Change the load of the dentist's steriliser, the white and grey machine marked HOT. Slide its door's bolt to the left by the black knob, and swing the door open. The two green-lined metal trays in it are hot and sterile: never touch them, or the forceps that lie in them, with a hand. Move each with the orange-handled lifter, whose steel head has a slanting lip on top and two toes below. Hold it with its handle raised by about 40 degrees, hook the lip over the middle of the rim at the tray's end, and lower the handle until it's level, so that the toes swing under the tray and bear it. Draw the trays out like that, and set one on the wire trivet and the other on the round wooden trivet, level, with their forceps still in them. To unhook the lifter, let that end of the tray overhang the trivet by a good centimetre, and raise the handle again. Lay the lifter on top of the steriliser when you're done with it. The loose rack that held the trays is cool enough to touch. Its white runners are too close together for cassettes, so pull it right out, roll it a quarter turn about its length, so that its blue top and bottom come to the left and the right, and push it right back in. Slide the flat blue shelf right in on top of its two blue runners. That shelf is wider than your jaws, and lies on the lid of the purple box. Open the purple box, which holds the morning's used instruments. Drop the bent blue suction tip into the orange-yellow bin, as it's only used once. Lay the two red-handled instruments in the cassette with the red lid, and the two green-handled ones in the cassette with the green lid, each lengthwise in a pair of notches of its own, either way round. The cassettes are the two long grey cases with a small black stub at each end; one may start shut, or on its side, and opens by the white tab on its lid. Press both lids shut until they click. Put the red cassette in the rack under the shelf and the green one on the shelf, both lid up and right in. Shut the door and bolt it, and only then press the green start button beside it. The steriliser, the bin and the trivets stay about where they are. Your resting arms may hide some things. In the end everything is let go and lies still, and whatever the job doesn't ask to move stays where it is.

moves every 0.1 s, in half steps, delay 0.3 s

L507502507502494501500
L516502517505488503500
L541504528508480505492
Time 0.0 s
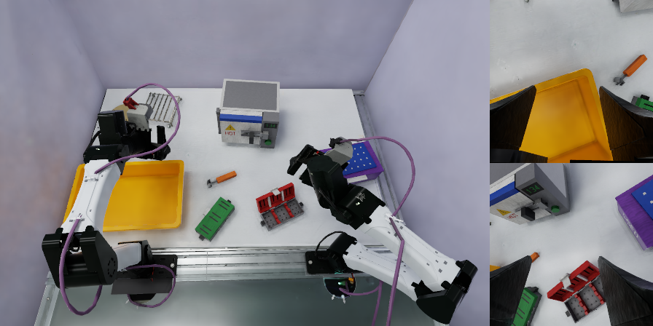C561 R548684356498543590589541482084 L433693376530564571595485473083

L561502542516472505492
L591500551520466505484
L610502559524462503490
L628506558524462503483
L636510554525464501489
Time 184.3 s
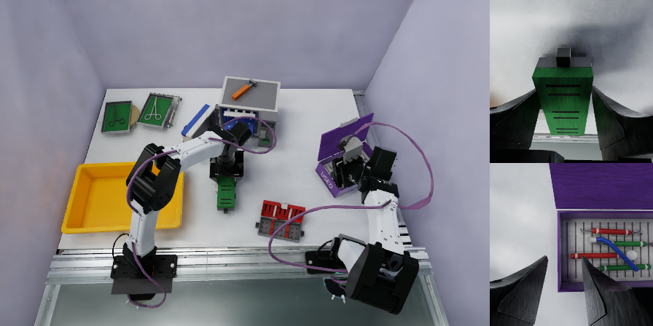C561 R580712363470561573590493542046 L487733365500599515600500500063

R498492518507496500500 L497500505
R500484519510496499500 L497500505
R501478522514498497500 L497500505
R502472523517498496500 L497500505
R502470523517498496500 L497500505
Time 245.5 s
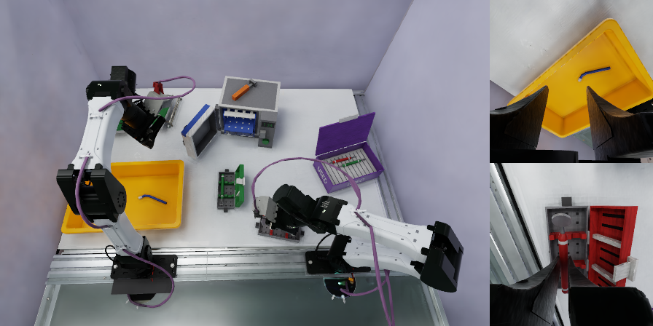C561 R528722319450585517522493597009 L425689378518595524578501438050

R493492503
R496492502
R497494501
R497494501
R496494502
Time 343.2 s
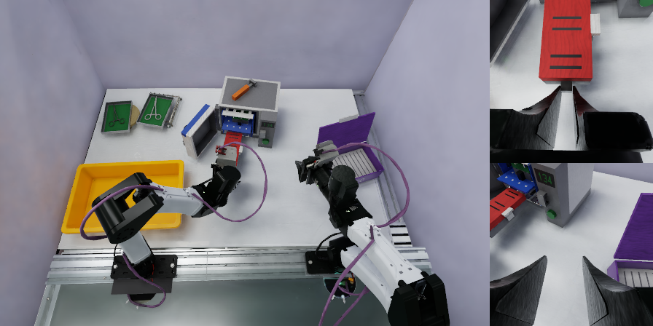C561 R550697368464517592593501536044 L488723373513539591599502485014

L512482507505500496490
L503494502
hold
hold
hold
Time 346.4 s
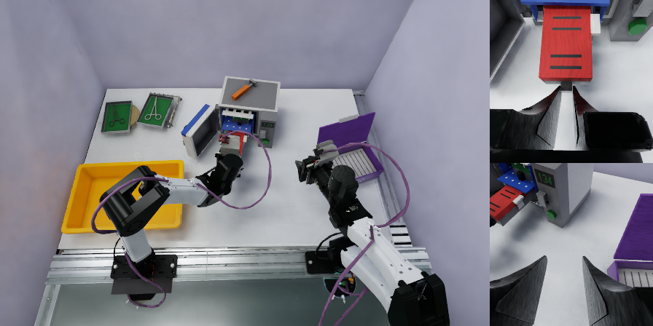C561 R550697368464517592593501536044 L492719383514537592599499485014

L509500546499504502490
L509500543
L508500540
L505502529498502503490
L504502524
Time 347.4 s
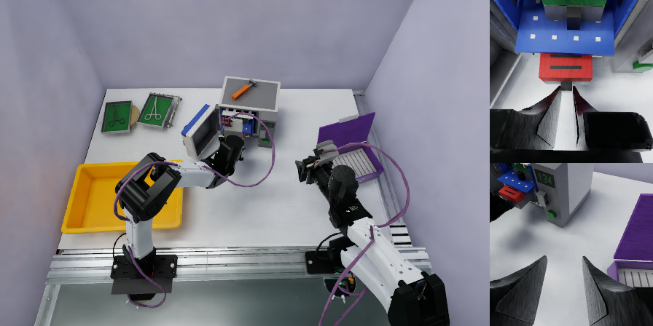C561 R550697368464517592593501536044 L494719398514536592599499486014

L499504497
L498504499
hold
hold
hold
hold
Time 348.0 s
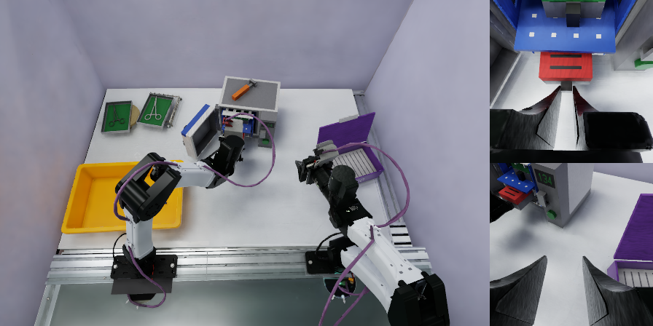C561 R550697368464517592593501536044 L494720398514538592599500485014

hold
L500498500501498498518
L500498500501498498518
L500498500501498498516
hold
L498506496
L498506496
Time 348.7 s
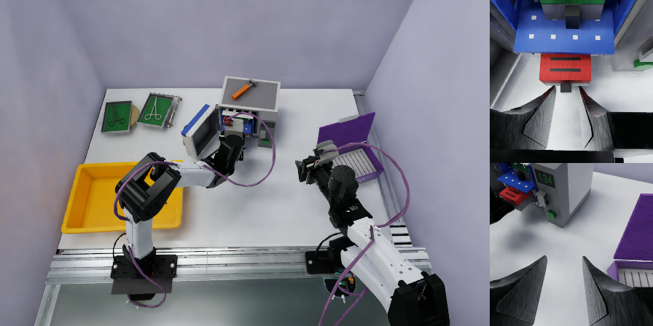C561 R550697368464517592593501536044 L494719398514537592599500485030

L498506496
L499510502494500501500
L499514506491500504500
L501520517482502506500
L500526526476502509500
L501530536471504508500
L500534538469504509500
L500534538470504507500
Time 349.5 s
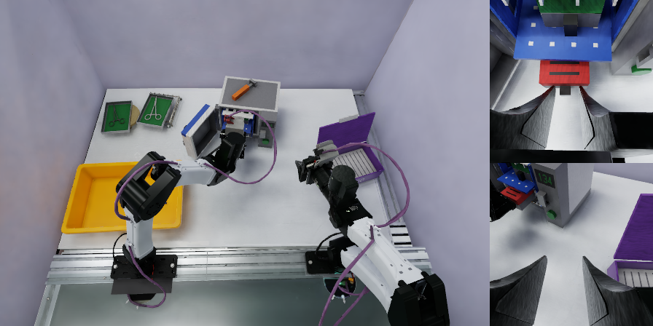C561 R550697368464517592593501536044 L495718400514538591599500485030

L501534536470504507500
L502530532474504505500
L501520533479502503500
L501510529487500499500
L502500527492500497500
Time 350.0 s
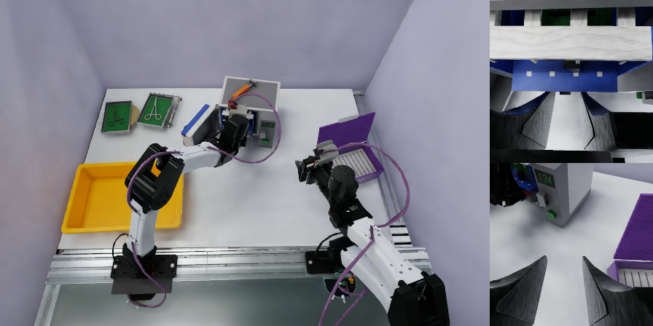C561 R550697368464517592593501536044 L496719410512549586599502485030

L501500517495500497500
L502500513
L500500512
L500500512
L502500513
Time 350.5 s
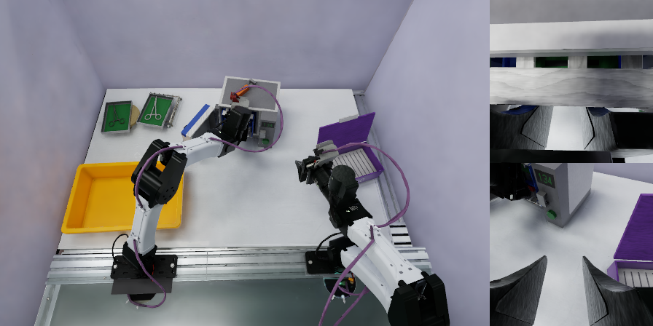C561 R550697368464517592593501536044 L497720414511555583599503485030

L502498513
L502498513
L500498512
L500498512
L500498512
L500498512
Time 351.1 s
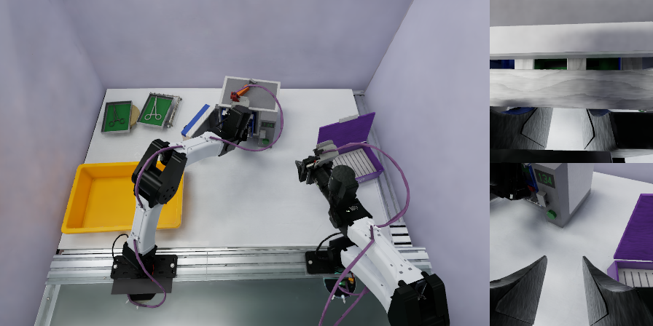C561 R550697368464517592593501536044 L497720414512556582599502484030

L499498513
L499498513
L497496498503498495500
L493492484506496494500
L488490455504496493509
L485486425503498495509
L475474393495508504511
L478454376494518510505
L457448353478540524500
L432464329460560541500
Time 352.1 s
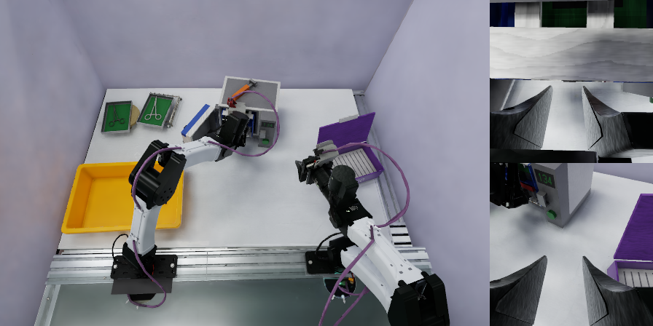C561 R550697368464517592593501536044 L493724409511558581599501486039

L403470315448578550500
L381476309440588555500
L363476330443600547500
L357476348445610536500
L356478390452614517500
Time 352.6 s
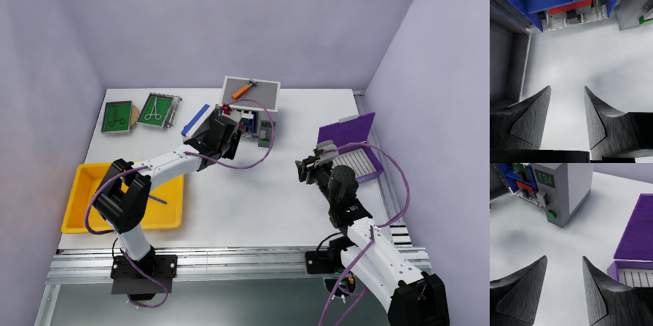C561 R550697368464517592593501536044 L485710387522567571592509462043

L366470424460616501500
L391468479474608481500
L413478515483600471500
L449506544488586462500
L475520560492574455500
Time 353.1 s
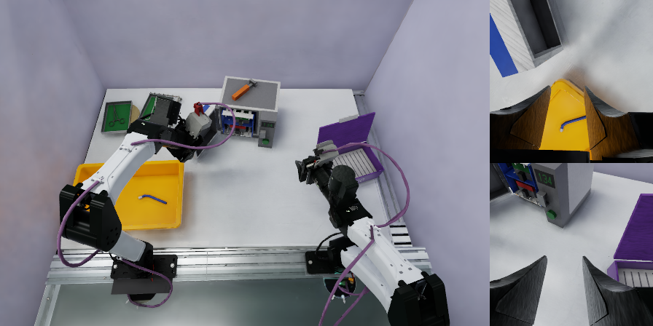C561 R550697368464517592593501536044 L450698378540583538559509420043

L511526566499560452500
L536522572507548450500
L554522553507538455500
L560518540504532460500
L552512518498522468500
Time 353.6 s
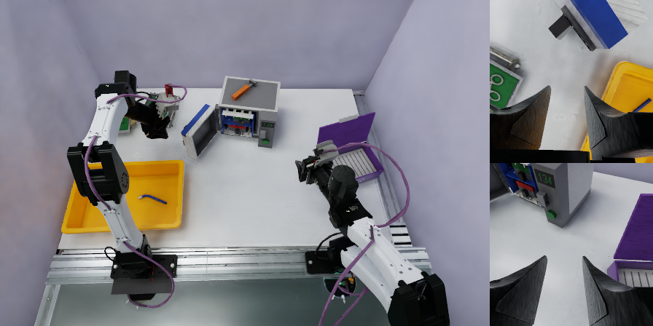C561 R550697368464517592593501536044 L436703401563575522530503405043

L543510503494518475500
L537504483491512480500
L536496473490510482500
L534494467489510484500
L533494466488508485500
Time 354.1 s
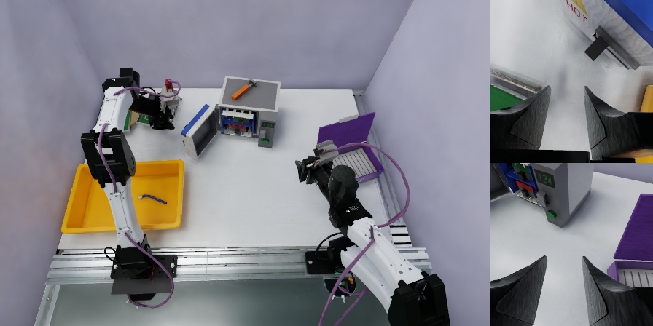C561 R550697368464517592593501536044 L439708412572566520521506402043

L531494465488508485500
L531494465488508485500
L529496469489508488500
L524498473489506491500
L518500478492504495500
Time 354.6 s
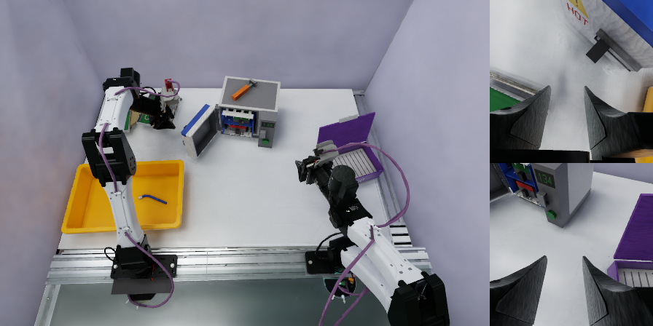C561 R550697368464517592593501536044 L440708412574565519520506402043

L510502487495502497500
L507504493
L502504497
hold
hold
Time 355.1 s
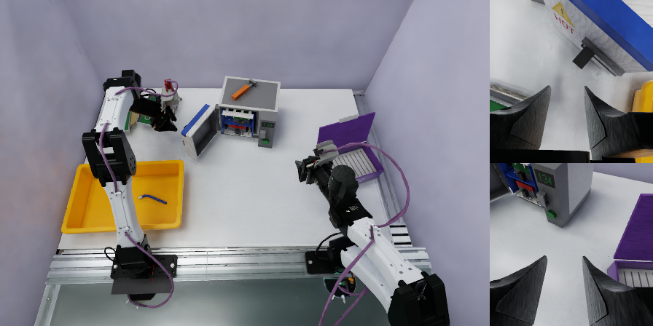C561 R550697368464517592593501536044 L442707409578562514518501402043

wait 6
L506502499502504501500
L512504496502508501500
L525510490502514501500
L538514488502520501500
L543520487499520502500
L542524486497520501500
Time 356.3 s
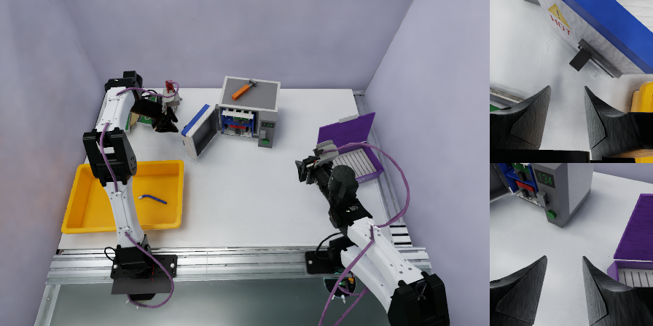C561 R550697368464517592593501536044 L443708408578561513516501401043

L530524493497516501500
L522520499497510501500
L510512504497506501500
L502506504
L500506504
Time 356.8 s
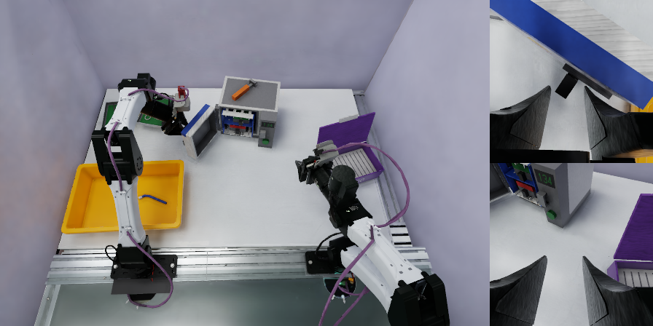C561 R550697368464517592593501536044 L452710405579562503503501400043

L498506503
L499508502
L498508503
L501506503
L500504500
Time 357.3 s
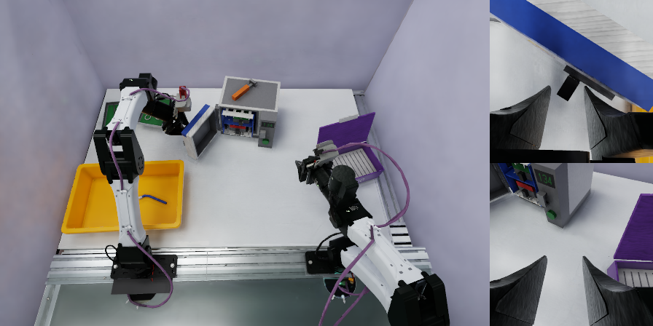C561 R550697368464517592593501536044 L452710405579562502502501400043

hold
hold
hold
hold
L500498500502500501495
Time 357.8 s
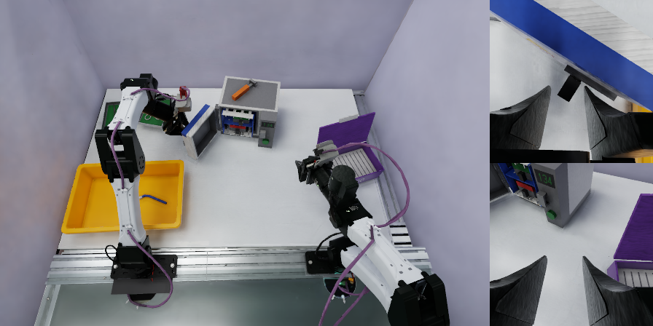C561 R550697368464517592593501536044 L452711406579562501502500400043

L500498500502500501495
L499498502502500501493
L499498502502500501493
L499498502502500501493
L499498502502500501493
L499498502502500501493
L499498502502500501493
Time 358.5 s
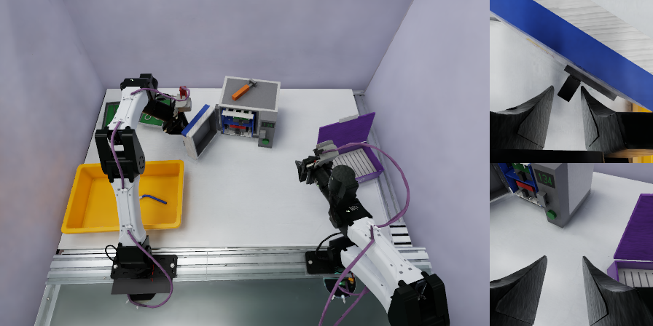C561 R550697368464517592593501536044 L452711406579562501502500400032

L499498502503500499493
L498498503503500499493
L498498503503500499493
L501498503503500499495
L501500503503500499495
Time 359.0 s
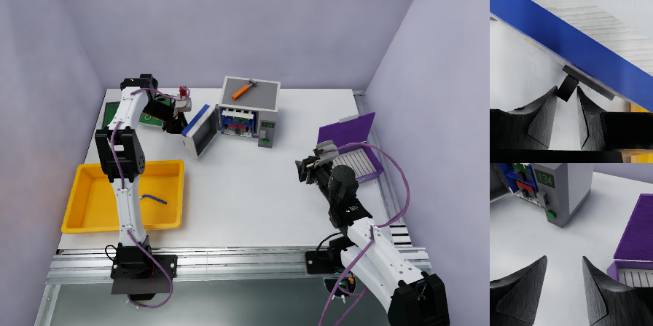C561 R550697368464517592593501536044 L452711405579562501502499400024

L503498502504498500506
L505498503506496499500
L509498501507492497500
L510496499505490496500
L519494495506484494500
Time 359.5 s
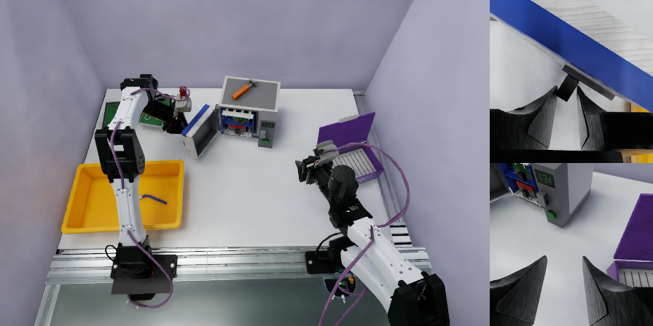C561 R550697368464517592593501536044 L452711405579562502502500400024

L528492494507480493500
L545490488509474489500
L560486487508470486500
L578482487508464484500
L591480490506460483500
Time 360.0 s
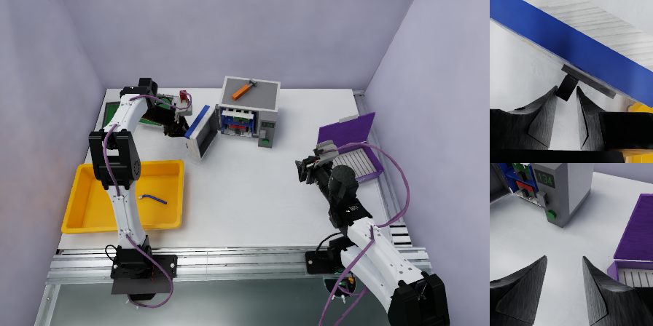C561 R550697368464517592593501536044 L454711402579560509509503400024

L500500500500500500506
L500500500500500500500
L478504505
L483506504501496498506
L485506505
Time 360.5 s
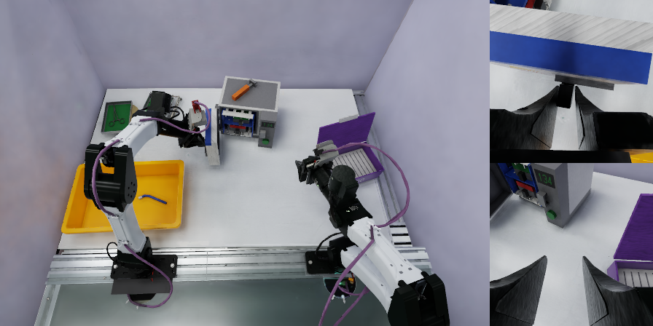C561 R550697368464517592593501536044 L466711394581557516518502402020

L485506505
L485506505
L490504508500490500500
L496502510501486498500
L509500512500478496500
L517498518500470496500
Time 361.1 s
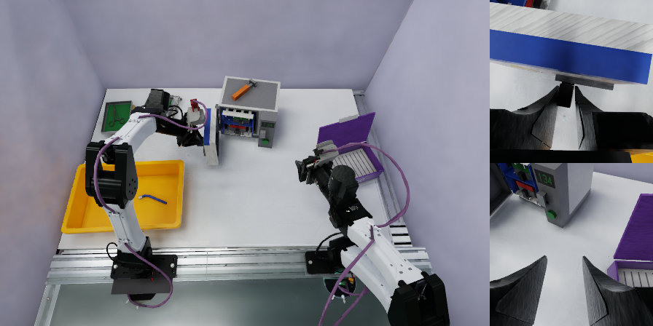C561 R550697368464517592593501536044 L466711394581556516518503402020

L529496525500454496500
L538492533501442498500
L546490543504420498500
L549486554505402496500
L552488556505390496500
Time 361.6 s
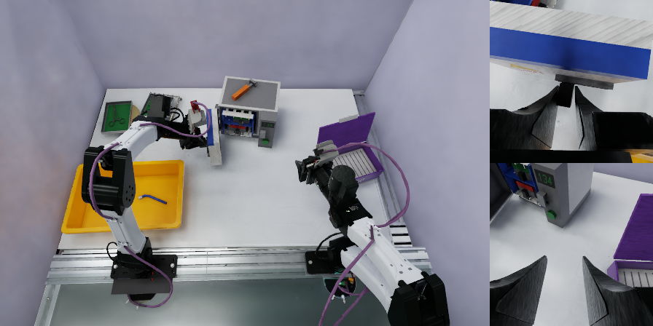C561 R550697368464517592593501536044 L470711393580553527531502405019

L544494558505384496500
L533496561505384496500
L525498558505384496506
L519502557503394495500
L518504554503402495500
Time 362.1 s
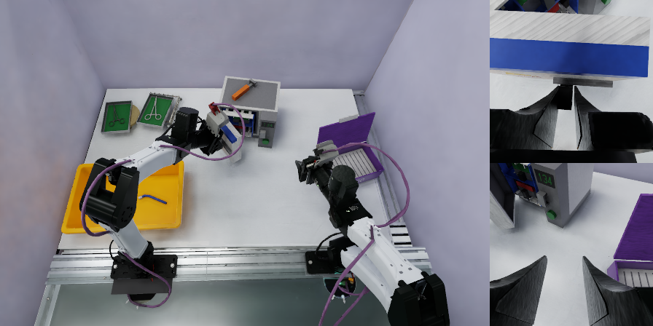C561 R550697368464517592593501536044 L485712393560555558569502428017

L513506551500418496500
L509506546501430498500
L504508543500442500500
L501506543500450500500
L495508542502456501500
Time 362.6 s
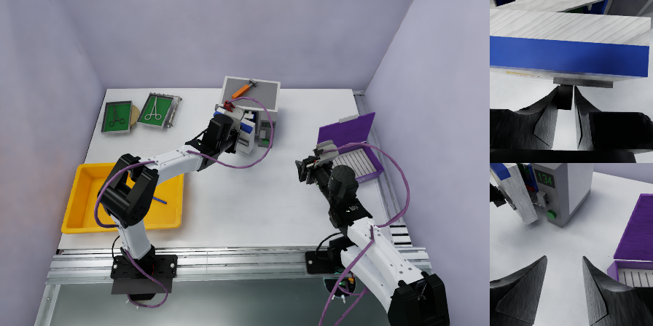C561 R550697368464517592593501536044 L494712398534554577591501459017

L494508541501460503500
L491506537502464504500
L490504536503468502500
L491504525503474502500
L494502517506480501500
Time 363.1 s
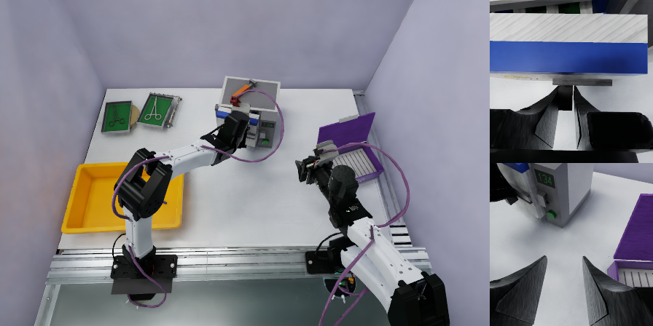C561 R550697368464517592593501536044 L499712402521554581597499476016

L492502516506482501500
L492502516506482501500
L492502516506484501500
L492502516504484500500
L492504516504484500500
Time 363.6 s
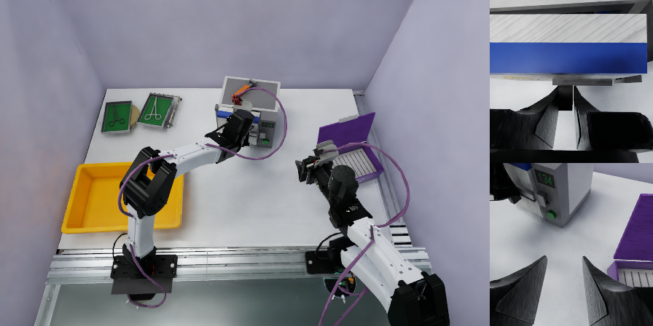C561 R550697368464517592593501536044 L500712404517554582598500481016

L492502516504484500500
L491502515504486500500
L490502513503488502500
L488502509502492501500
L489504507501494503500
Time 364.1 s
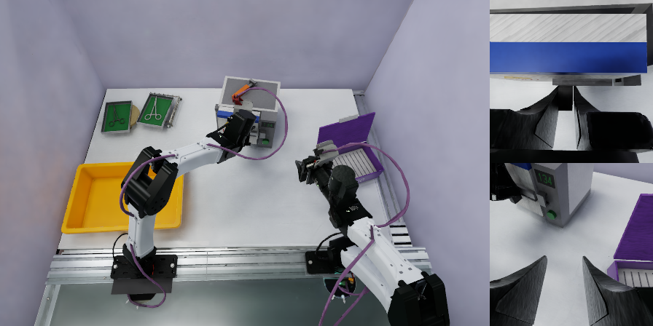C561 R550697368464517592593501536044 L501712404514553583599500484016

L487502506
L487502506
L488502504
L488502504
L488502504
L488502504
L489502503
L489502503
L491502504
L491502504
L491502504
L491502504
L491502504
L491502504
L491502504
L500504500501494503500
L509506496500492504500
L522506495500492504500
L534506491
L541504490500500500500
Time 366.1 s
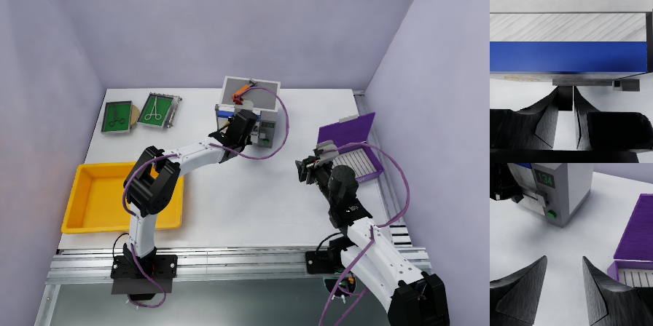C561 R550697368464517592593501536044 L501712405512553584599500486016

L547502492502506497500
L542502493501508494500
L535502493503510492500
L536502494503510492500
L536502494503510492500
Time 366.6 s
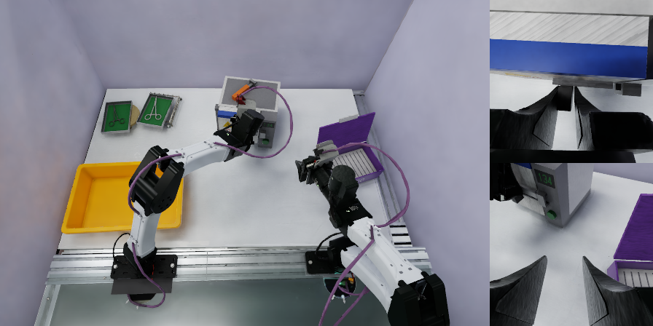C561 R550697368464517592593501536044 L501712405504554584600504493018

L536502494503510492500
L536502494503512492500
L536502494503512492500
L536502494503510492500
L536502494503510492500
L536502494503510492500
L536502494503512492500
L536502494503512492500
L536502494503510492500
L536502494503510492500
L536502494503510492500
L540502492503510492500
L543502491503510492500
L551502489503510492500
L558504486503510492500
L561502486503510492500
L562502487503512492500
L553500490504512490500
L545500492504514490500
L532500494504512490500
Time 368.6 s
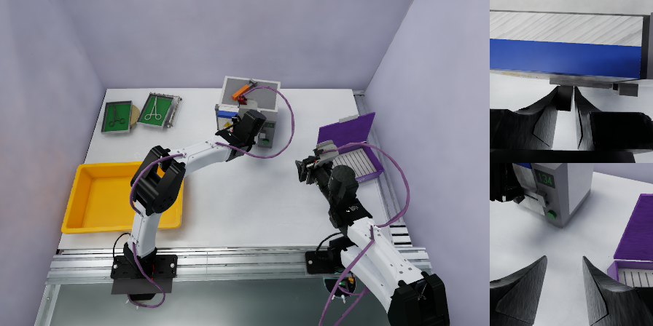C561 R550697368464517592593501536044 L502712405504554584600505493018

L522502495503512492500
L523502493504512490500
L523502493504512490500
L525502494503512492500
L525502494501512491500
L523502493501512491500
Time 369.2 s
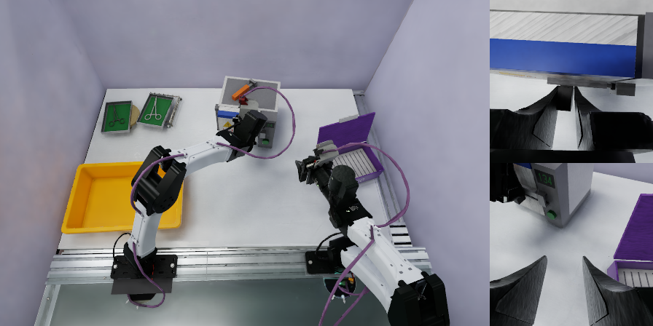C561 R550697368464517592593501536044 L503712405504554584600504493018

L523502493501512491500
L525502494500512493500
L525502494501512491500
L523502493501512491500
L523502493501512491500
L525502494500512493500
L525502494500512493500
L523502493501512491500
L531504491500510493500
L540504489500510493500
L552504485500508493500
L565504482499508494500
L574502480499510494500
L581502480501512494500
L571500480503514492500
L565500482501514491500
